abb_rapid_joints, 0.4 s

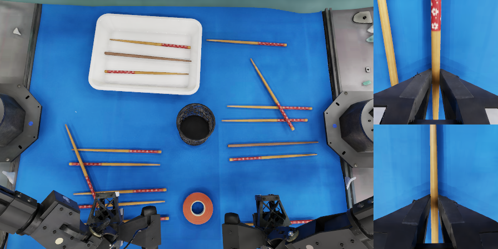R joints 41 17 27 -1 44 39, -243 -191 14, 0 5 -100, 100 6 0, 5. L joints -39 21 20 -1 49 -42, -243 165 13, 0 2 -100, -100 -8 0, 4. Camera -133 2 665, 21 -1 -98, 2 -100 2
T_ROB_R: MoveAbsJ [41.3,16.8,27.0,-1.2,43.7,39.3], vmax, fine, tool0;
T_ROB_R: g_MoveTo 4.6;
T_ROB_L: MoveAbsJ [-38.7,21.2,19.5,-0.6,49.4,-42.4], vmax, fine, tool0;
T_ROB_L: g_MoveTo 4.2;

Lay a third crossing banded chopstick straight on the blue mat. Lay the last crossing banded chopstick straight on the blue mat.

T_ROB_R: MoveAbsJ [41.4,16.8,27.0,-1.2,43.8,39.4], vmax, fine, tool0;
T_ROB_R: g_MoveTo 19.9;
T_ROB_L: MoveAbsJ [-38.7,21.2,19.2,-0.6,49.8,-42.4], vmax, fine, tool0;
T_ROB_L: g_MoveTo 19.5;
